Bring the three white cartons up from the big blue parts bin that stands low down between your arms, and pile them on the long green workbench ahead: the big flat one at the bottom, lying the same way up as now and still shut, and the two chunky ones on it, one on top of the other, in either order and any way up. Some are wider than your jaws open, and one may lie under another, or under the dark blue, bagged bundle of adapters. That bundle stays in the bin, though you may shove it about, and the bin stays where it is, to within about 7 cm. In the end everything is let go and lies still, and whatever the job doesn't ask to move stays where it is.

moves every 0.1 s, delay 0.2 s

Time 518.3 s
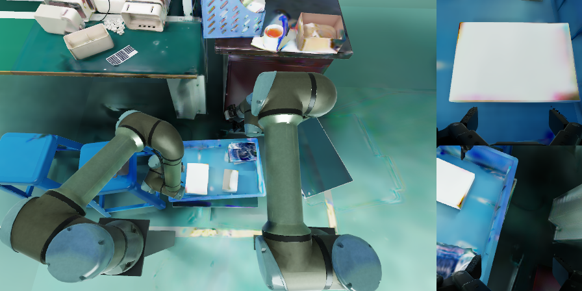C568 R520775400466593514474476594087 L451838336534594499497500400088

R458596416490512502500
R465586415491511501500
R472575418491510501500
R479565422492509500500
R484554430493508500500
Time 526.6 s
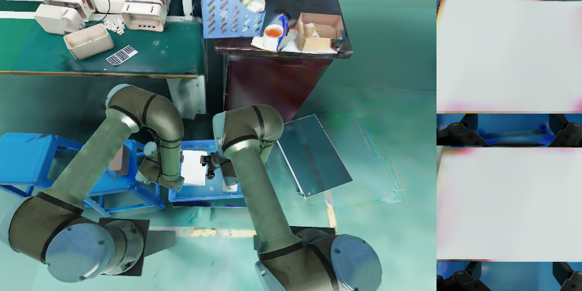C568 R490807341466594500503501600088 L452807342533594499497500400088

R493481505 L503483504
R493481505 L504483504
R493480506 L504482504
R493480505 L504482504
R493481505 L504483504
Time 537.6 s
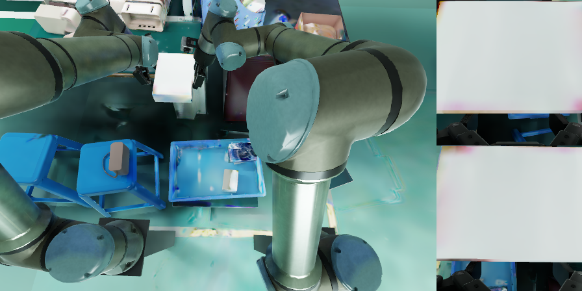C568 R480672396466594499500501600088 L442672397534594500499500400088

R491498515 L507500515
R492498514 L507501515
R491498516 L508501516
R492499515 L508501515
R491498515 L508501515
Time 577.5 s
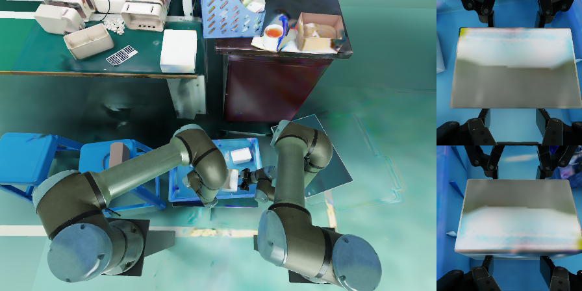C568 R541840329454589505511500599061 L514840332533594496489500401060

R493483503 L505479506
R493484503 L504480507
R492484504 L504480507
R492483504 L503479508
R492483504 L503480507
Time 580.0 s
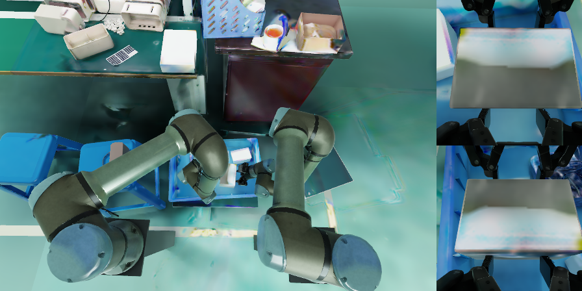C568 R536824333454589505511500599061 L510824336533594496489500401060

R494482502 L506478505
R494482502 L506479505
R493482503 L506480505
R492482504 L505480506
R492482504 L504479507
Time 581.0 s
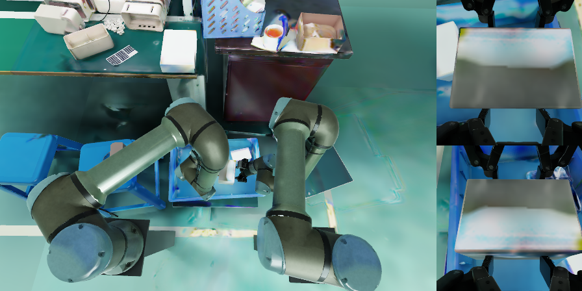C568 R534811336454589505511500599061 L507810339533594496489500401060

R490483505 L502480507
R491483505 L502481507
R491483505 L502480507
R490483505 L502480507
R489483505 L501480507
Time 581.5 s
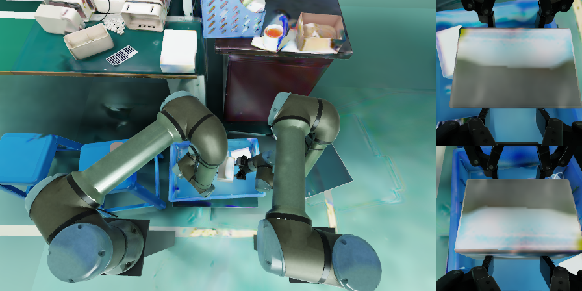C568 R532804338454589505511500599061 L505803341533594496489500401060

R490483505 L501481507
R490483505 L501481506
R490483505 L501481506
R490483505 L501481506
R490483506500499502500 L501481507
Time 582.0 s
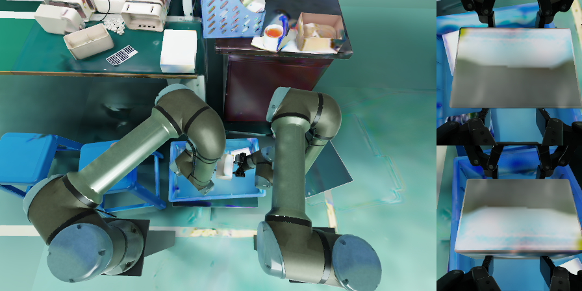C568 R529797340454589505511500599061 L503797343533594496489500401060

R489483506 L501481507
R489483506 L501481507
R489483505 L501481506
R490483505 L501481506
R489482506 L501481506
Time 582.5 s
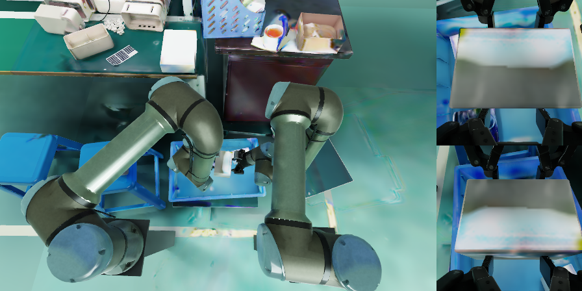C568 R527791342453588505511501599061 L500790345533594496489500401060

R490482506 L501481506
R489483506501499501500 L500481506500500498500
R490483506 L501481506
R489483506 L500481506
R490482506 L501481506
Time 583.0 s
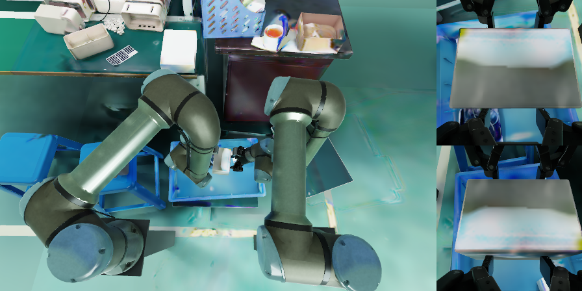C568 R524785344453588505510500599061 L498784347534594496490500401060

R489483506 L500481506
R490483506 L500482506501500498500
R489483506500499501500 L500482506
R490482506 L501481506
R489482507 L500481507
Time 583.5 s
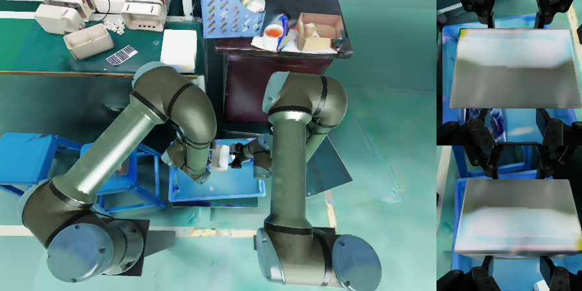C568 R522778346453588505510500599061 L495777349534594497490500400060

R489482506 L500480506500500499500
R489484506 L500482506
R490483506 L501481506
R489483506500499501500 L500482506
R489482506 L500481506
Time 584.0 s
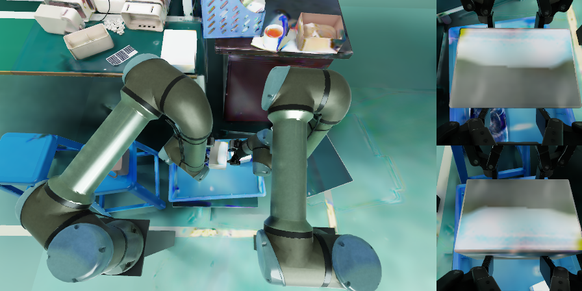C568 R519772349453588504510500600061 L493771351534594497491500400060

R488482506 L499481506
R489483506 L500481506
R489483506 L500481506
R490483506501498501500 L500482506
R489482506 L500481506500499498500
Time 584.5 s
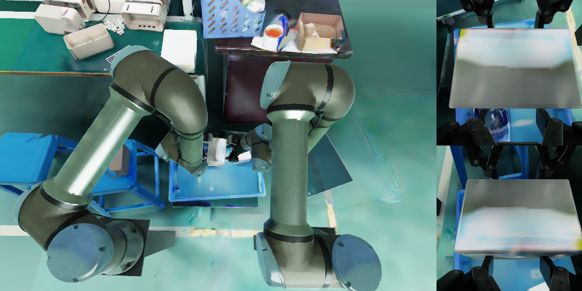C568 R517765351453588504509501600061 L490764353534594497491500400060

R489482506 L500481506
R488483505 L500482505
R490483505 L500482506
R488483505 L500482506
R489482506 L500481506
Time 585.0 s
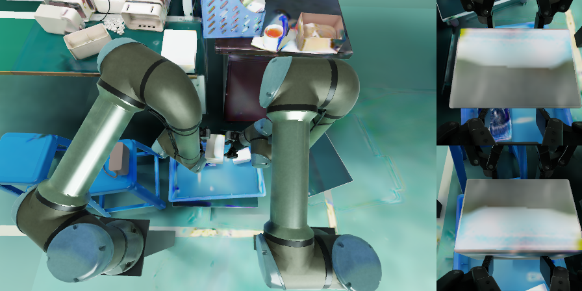C568 R515759353454589504508500600061 L488758355534594497492500400060

R488482505 L499481506
R489482505 L500481506
R488483505 L500482506
R489483506 L500481506
R488482506 L500481506
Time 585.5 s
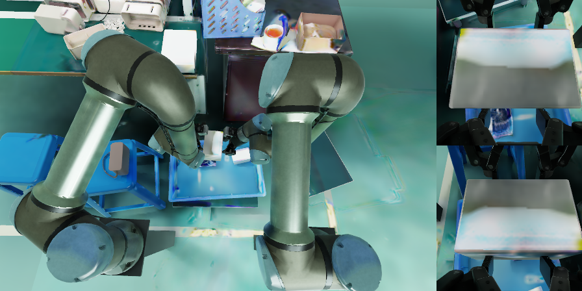C568 R512752355454588504508500600061 L486751358534594497492500400060

R489482506 L500481506
R488483505500499501500 L500482505
R489482505 L500481505501500499500
R488482506 L499482505
R489481506 L500481506
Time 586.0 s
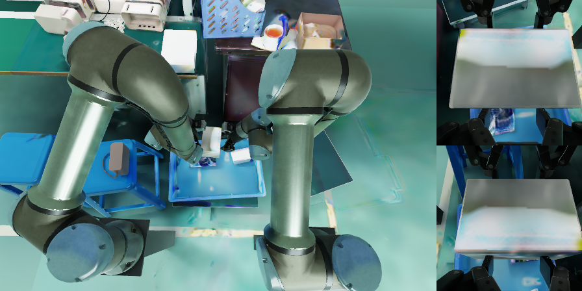C568 R510746357454589503508501600061 L483745360534594497492500400060

R487482506501499502500 L499482506
R489482506 L500482505
R488483505 L500482505
R488482505 L500482505500500498500
R487482506 L499481505
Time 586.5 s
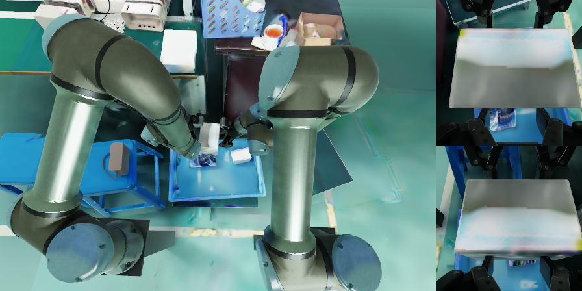C568 R507739360453588503507500600061 L481738362534594498493500400060

R488482506500498501500 L499481506
R488482506 L499481506
R488482506 L500482505
R488482505 L499482505
R488482505 L500481505501500499500
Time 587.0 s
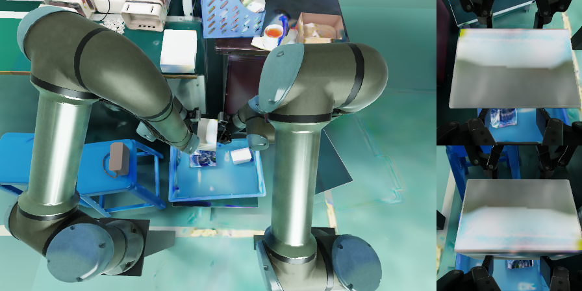C568 R505733362453588502506501600061 L478732364534594497493500400060

R487482505 L499481505
R488482505 L500482505
R488482506 L499482506
R488482506 L499482505
R487482506 L499482506500500498500
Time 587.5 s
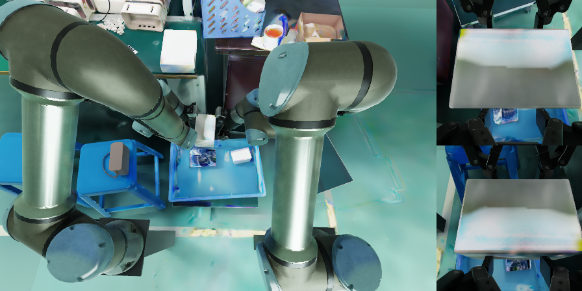C568 R503726364453588502506501600061 L476725366534594498494500400060

R489481506 L500482505
R488482506 L500482505
R489481505501498501500 L500481505
R488482506 L500482506
R488481506 L500481506500500499500
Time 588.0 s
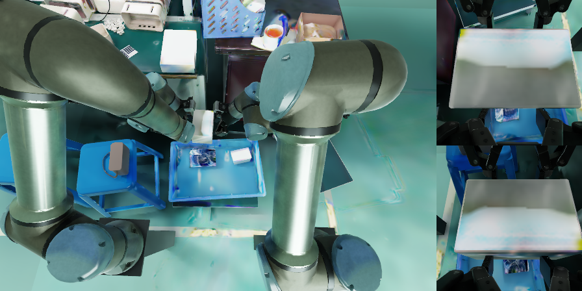C568 R500720366453588502506501600061 L473719368534594498494500400060

R487482506 L499481506
R488481505 L500481505
R487482506 L499482506
R489482506 L501482506
R487481506 L500482506
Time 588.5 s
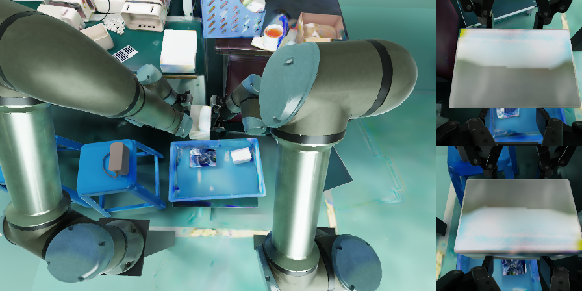C568 R498713368453588502505501600061 L471712370534594498495499400060

R488481505 L500481505
R487482505 L499482505501500498500
R488482505 L500482505
R488482506 L500482506
R488481505 L500481505
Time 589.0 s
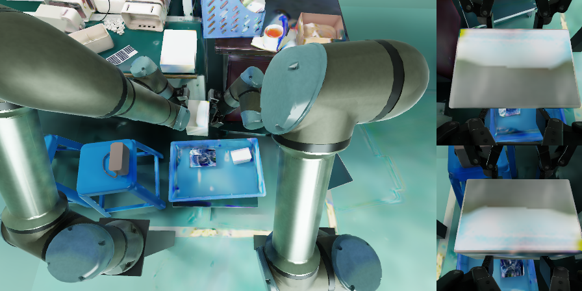C568 R495707371453588502505500600061 L468706372534594498495500400060

R487481506501498501500 L500481506500499499500
R488481505 L500482505
R487481506 L500482506
R488481504 L500481505
R486481505 L499481506
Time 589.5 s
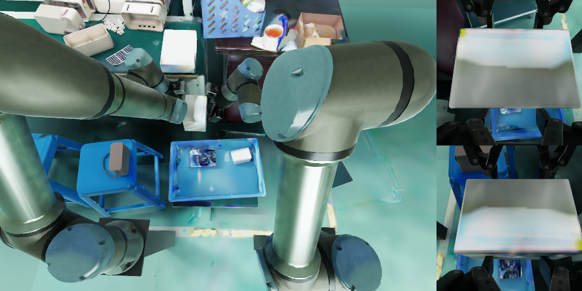C568 R493700373453588502504500600061 L466699374534594498496499400060

R487481505 L500481505
R487482506 L500482506
R488482504 L501482505
R487481505 L500482506
R487481504 L500481505
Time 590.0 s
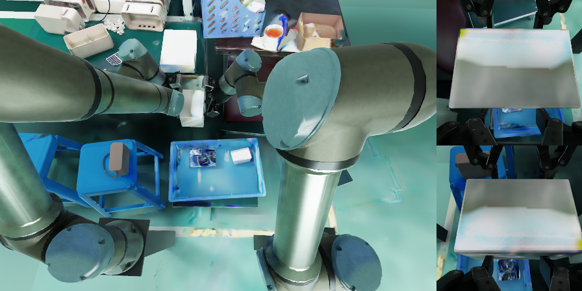C568 R490694375454589502504500600061 L463693376534594498496499400060

R486481506 L499481506
R488482504500498502500 L500482505
R487482506 L500482505
R488482504 L500482504
R487481506 L500481506501499499500
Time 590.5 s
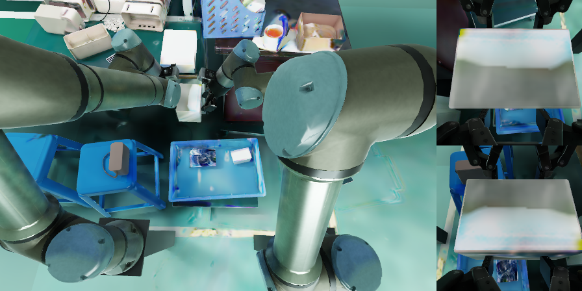C568 R488687377453588501503501600061 L461687378534594498496499400060

R487481504 L500481505
R487482505 L500482505
R487482503 L500482504
R486482505 L500482505
R487481504 L500482505
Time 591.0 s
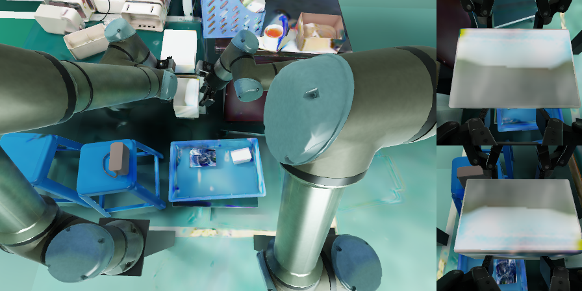C568 R485681380453588501503501600061 L459680381534594499498500400060

R486481506 L500481506
R488482504 L500482505
R486482505 L500482506
R487483504501498501500 L501483505
R486482506 L500482506
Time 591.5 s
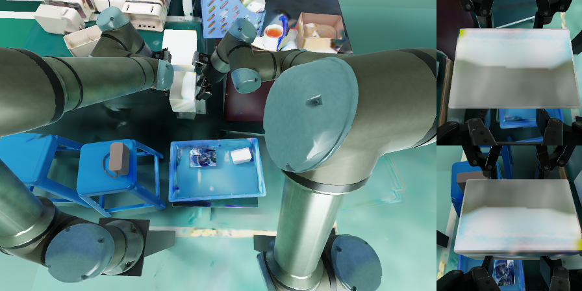C568 R483674382453588501502500600061 L456673383534594499497499400060

R487482505 L500482505
R486482506 L500482506
R487483505 L501483506
R487483507 L501483508501499499500
R487483507 L501483508
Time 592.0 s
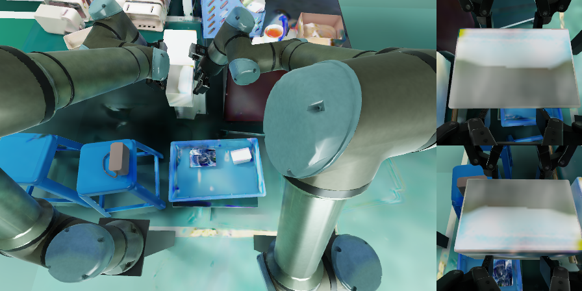C568 R481668385453588501502500600061 L454667385534594499498500400060

R486483508 L500483509
R487484506 L501483507
R486484508 L501484509
R488485508 L502485509
R487484511500498501500 L501485511
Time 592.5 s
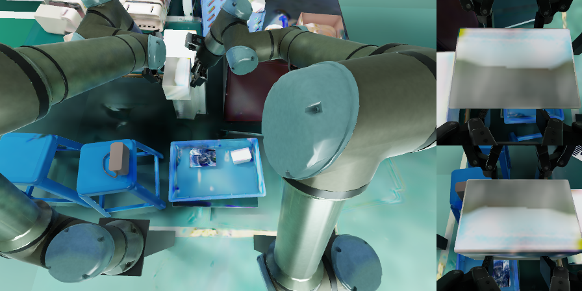C568 R478662388453588501501500600061 L452661389534594499499500400060

R487486510 L501487510
R487486510 L501487510
R488488510 L503489511
R488488512 L503490513
R488489513 L503491514
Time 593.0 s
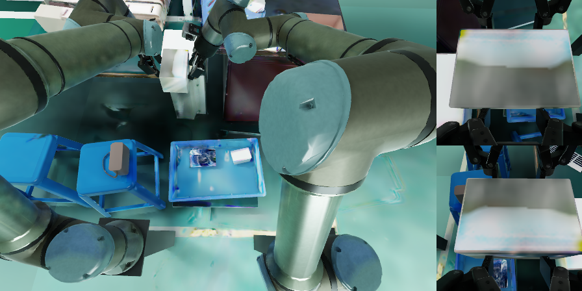C568 R476657394453589500500500600061 L450656394533594500499501400060

R487489513 L503491514
R488490511 L503491512
R489491512 L504493513
R488494513 L504495514
R489494515 L504496516
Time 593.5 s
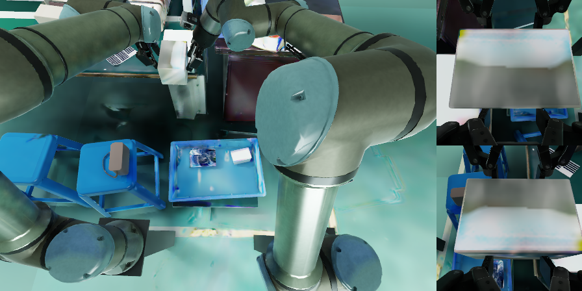C568 R475653400453588500501500600061 L448652400534594500499500400060

R488495516 L504495516
R490494513 L505495514
R489497514 L505497515
R491497513 L507499514
R490498516 L507500516
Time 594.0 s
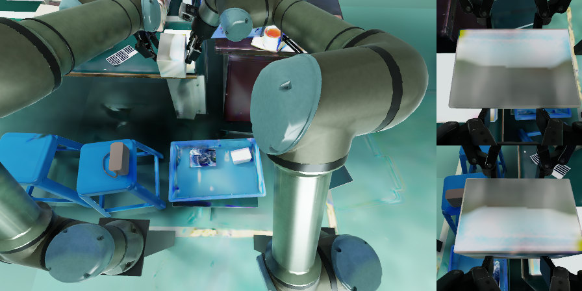C568 R475652407453588500500500600061 L448651407534594500499500400060

R491498514 L508499516
R490498515 L507499515
R491499513 L508499515
R490498515 L507499515
R491499514 L508500516
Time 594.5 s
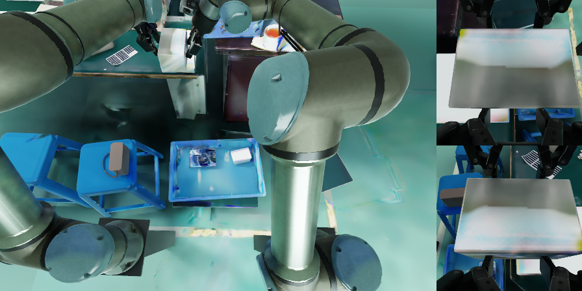C568 R474652414453588500500500600061 L447651414534594500499501400061

R490498515 L507500516
R490499513 L508501515
R490498514 L507499516
R490499514 L508500516
R490499514 L508499516
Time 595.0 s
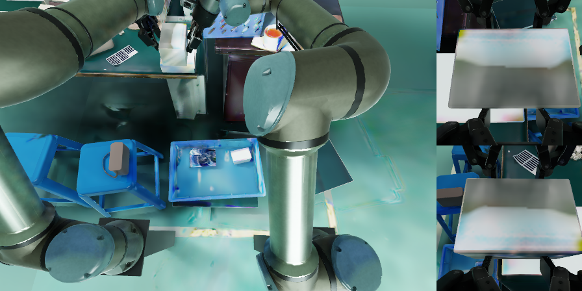C568 R474653421453589500501500600061 L448652422533594500499500400060

R490499514 L508500516
R490498512 L509499514
R489499514 L508500516
R490500513 L509500515
R489500515 L509501516
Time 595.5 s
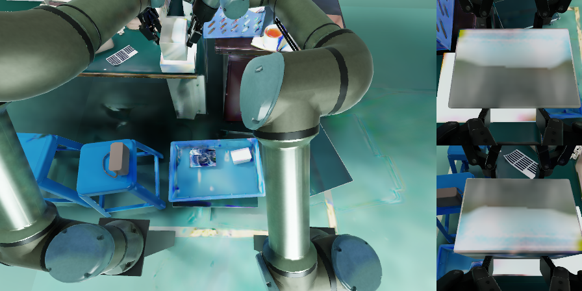C568 R475653428453589500501500600061 L448652429534594500499500400060

R490500514 L509501516
R489499513 L509500515
R489503511 L509504513
R488508509 L508508511
R489511508 L509512510
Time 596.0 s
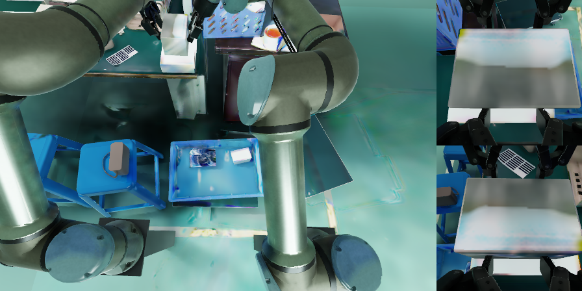C568 R475654436453589500500500600061 L448653436534594500499501400060

R488511509 L509512510
R489508505 L509509508
R489505502 L509506504
R489504498 L509505501
R490502498 L508504500
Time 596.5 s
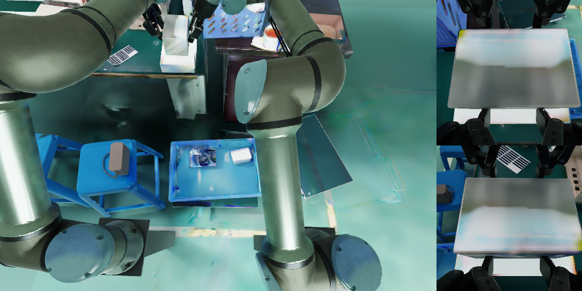C568 R475660440453589500501500600061 L447658440534594500499500400060

R491503498 L507504500
R493500499 L505503500500500499500
R496501499 L503503499
R499499499 L500501499
R502499499500500500500 L497500499
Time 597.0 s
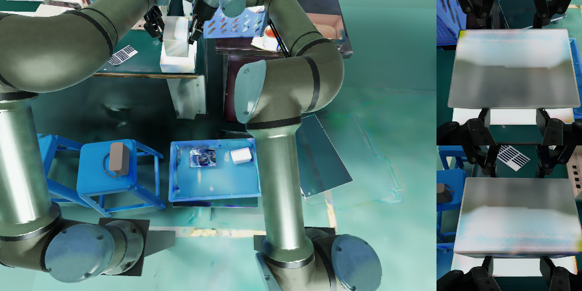C568 R474661440453588500500500600061 L447660440534594500500500400060

R502499500 L497500500
R504498500500501500527 L495500500500499500528
R505497500500500500527 L493499500500499500528
R507497500500500500526 L492499500500499500527
R508496500500500500512 L492498501500500500516
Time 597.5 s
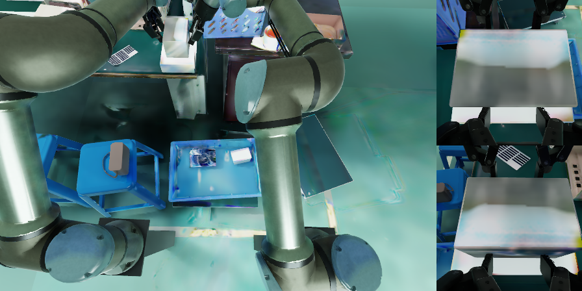C568 R475662440453588500501500600076 L446661440534594500500500400072

R507497500 L493497501
R506497500 L493497501
R505497501 L494500500
R505497500 L495499500
R504498500 L495499500
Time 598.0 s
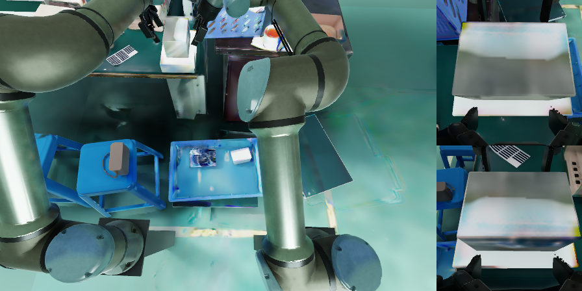C568 R478661440453588500501500600088 L444660440534594500500500400088

R504492500 L495494500
R504486501 L495488500
R503487500 L496489501
R501492500 L497492501
R501497500 L499497501
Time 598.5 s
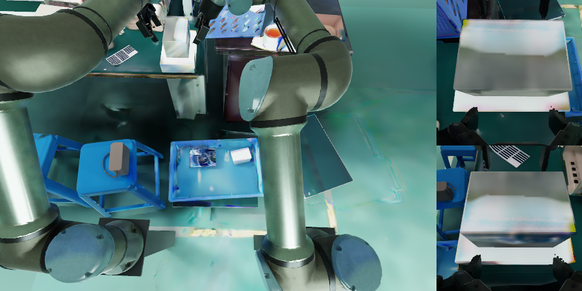C568 R480659440453588500501501600088 L442658440534594499500500400088

R501498500 L499498500
R501498500 L499498500
L499498500
hold
hold
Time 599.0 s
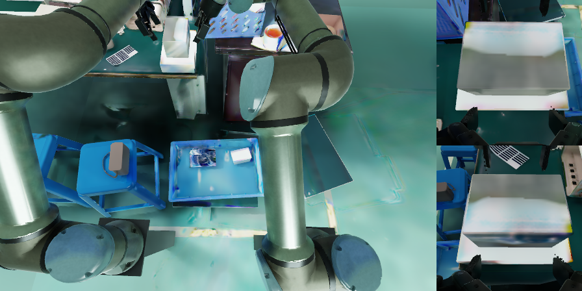C568 R480658440453588500501500600088 L442657440534594500500500400088

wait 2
R507497499
R526490496499499503500
R553481490499499506500
R575473482499499509500
R584468474499500510500
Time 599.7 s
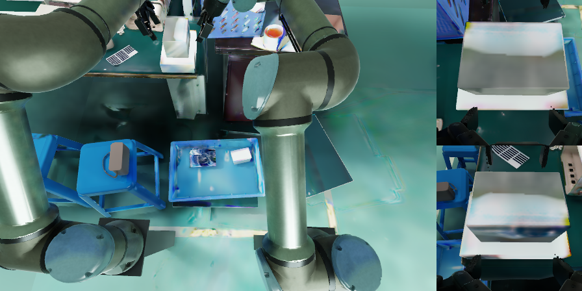C568 R488655439450587499500501600088 L442657440534594500500500400088

R583467467500500510500
R574470465501501510500
R559477467502501509500
R537486477501501506500
R517494489
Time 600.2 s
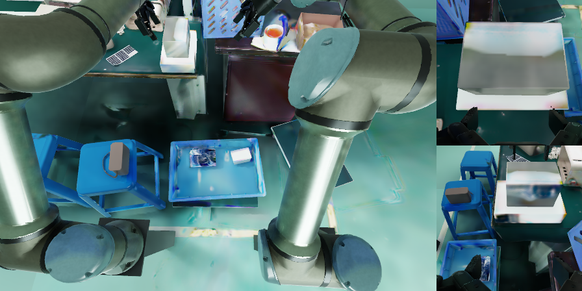C568 R523641425438578500500500600088 L442657440534594500500500400088

R503498497
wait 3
L502498497
L508493490500498499500
L517485478500497498500
L526478465500495496500
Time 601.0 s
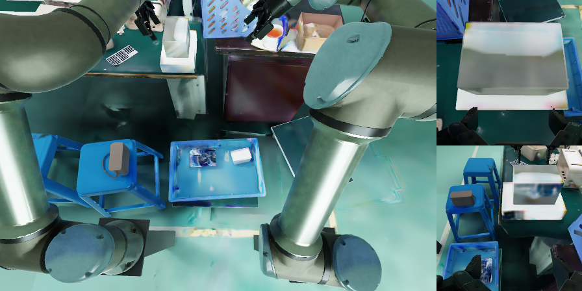C568 R527640422436577500501500600088 L442656439534594500500500400088

L531474452500494496500
L533473441499493495500
L533473431499492494500
L531476423499492493500
L529480418498492493500
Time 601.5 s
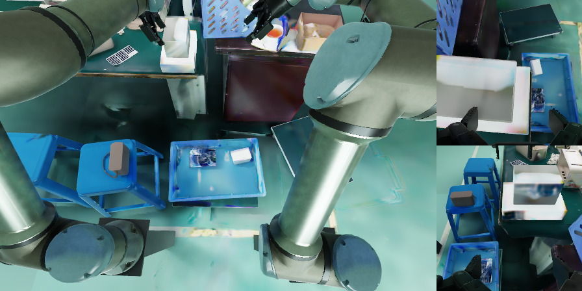C568 R527640422436577500501500600088 L455646417541591503510499401088

L525486417498493494500
L520490419498493494500
L515495425498494494500
L511498436498495495500
L507500451498497496500
